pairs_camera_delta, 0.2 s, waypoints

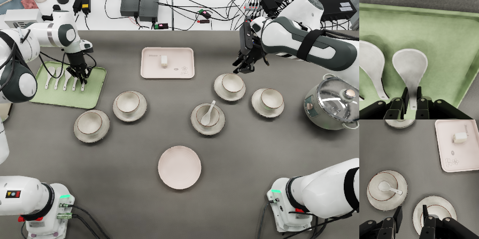R 241 -221 910, -41 34 85, 5 -92 39, 36. L -521 -207 1164, -1 77 64, 100 2 -1, 17. Camera 1039, 3 -39 -92

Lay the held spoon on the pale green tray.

R: position x=-2 y=-2 z=-2 rotation rx=-0.3 ry=+0.3 rz=+0.3 grip=+1 | L: position x=-5 y=-3 z=+10 rotation rx=+0.4 ry=-1.3 rz=+2.2 grip=-16
